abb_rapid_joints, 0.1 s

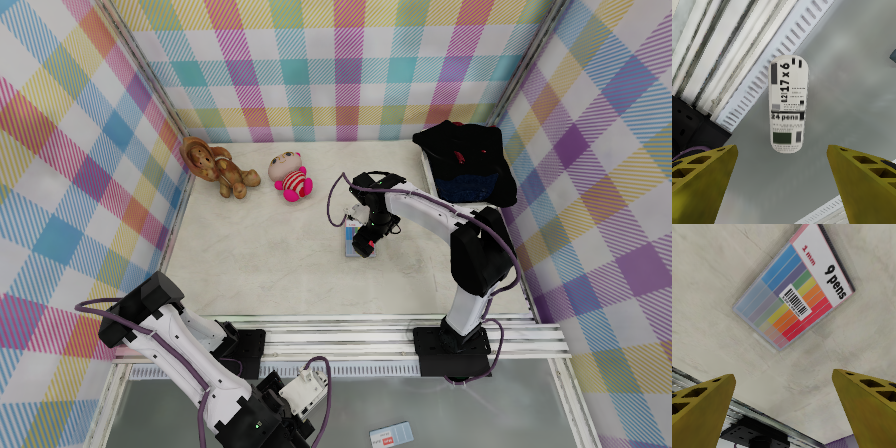R joints 36 105 80 -65 0 -14, 273 -110 90, -1 0 -100, 76 -65 -1, 92. L joints -132 83 59 -66 -8 -83, -143 115 104, 9 -9 -99, -76 -65 -1, 87. Camera -108 0 849, 50 1 -87, -1 -100 -1
T_ROB_R: MoveAbsJ [36.1,104.7,80.0,-65.1,-0.2,-13.7], vmax, fine, tool0;
T_ROB_R: g_MoveTo 92.2;
T_ROB_L: MoveAbsJ [-131.9,82.9,58.8,-65.5,-8.1,-83.3], vmax, fine, tool0;
T_ROB_L: g_MoveTo 87.4;

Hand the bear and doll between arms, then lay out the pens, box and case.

T_ROB_R: MoveAbsJ [36.2,104.7,80.2,-65.0,0.5,-13.7], vmax, fine, tool0;
T_ROB_R: g_MoveTo 92.0;
T_ROB_L: MoveAbsJ [-128.7,84.8,57.9,-63.0,-5.3,-79.8], vmax, fine, tool0;
T_ROB_L: g_MoveTo 87.6;
